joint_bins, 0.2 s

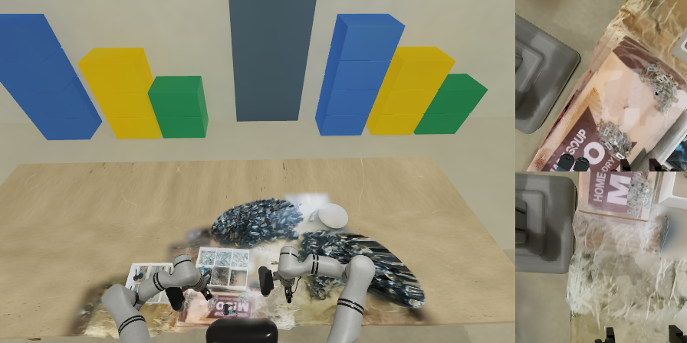R joints 75 67 -133 -103 -87 -93 161, 283 -170 129, 1 -8 -100, 99 11 1, 63. L joints -51 -80 110 108 105 103 -9, 294 160 100, 6 -10 -99, 84 54 0, 25. Camera -42 -28 1208, 68 -3 -73, -3 -100 1

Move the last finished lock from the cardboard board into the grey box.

119 121 128 127 126 131 118 255 117 118 133 131 127 129 128 102
